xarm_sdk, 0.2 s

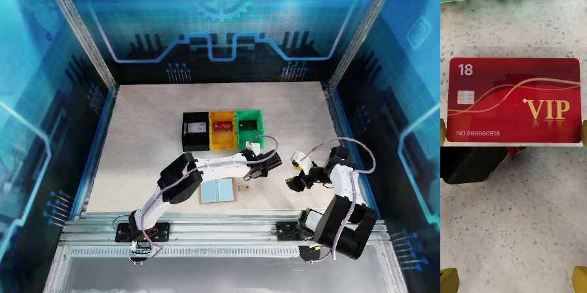R 203 -276 80, 35 59 -73, 81 -58 -8, 71. L 260 -119 39, 50 -5 -87, -8 -100 1, 84. Camera -166 0 942, 50 1 -86, 0 -100 -1
right.set_servo_cartesian([203.1, -276.4, 80.2, -173.7, -42.6, 50.0])
right.set_gripper_position(649)
left.set_servo_cartesian([259.9, -118.6, 39.1, 179.2, -29.9, -4.4])
left.set_gripper_position(770)

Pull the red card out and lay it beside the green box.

right.set_servo_cartesian([213.6, -278.1, 91.2, -178.9, -44.4, 54.2])
right.set_gripper_position(651)
left.set_servo_cartesian([264.4, -121.5, 35.0, 180.5, -32.8, 0.3])
left.set_gripper_position(723)
